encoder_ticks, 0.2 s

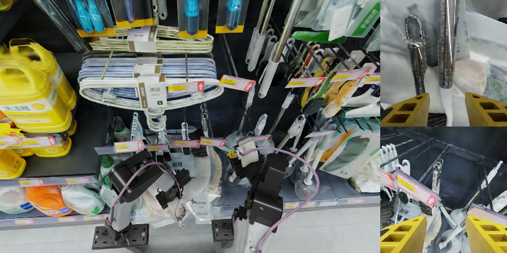R joints -24 25 50 -50 -34 -29, 192 -212 585, 91 21 -36, 31 -92 24, 43. L joints -51 113 38 -17 -3 97, 155 50 191, 2 5 -100, -52 85 3, 38. Camera -161 -26 1245, 57 -3 -82, -6 -100 0
1775,2331,2616,1476,1661,1713,43,1463,3331,2477,1860,2016,3153,38

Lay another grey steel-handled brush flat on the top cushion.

1775,2331,2616,1476,1661,1713,44,1395,3280,2479,2017,1852,2868,39
